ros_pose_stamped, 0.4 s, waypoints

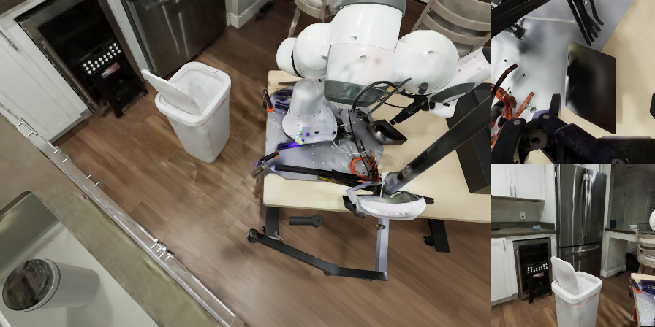R -361 9 -42, 16 -18 -97, -75 -66 -1, 88. Camera 179 653 773, 3 -45 -89, -100 -7 0
pose: {position: {x: -0.3610, y: 0.0089, z: -0.0419}, orientation: {x: 0.904, y: -0.411, z: 0.111, w: 0.047}}
gripper: {position: 0.0884}

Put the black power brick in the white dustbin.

pose: {position: {x: -0.3792, y: 0.0190, z: -0.0596}, orientation: {x: 0.879, y: -0.456, z: 0.124, w: 0.064}}
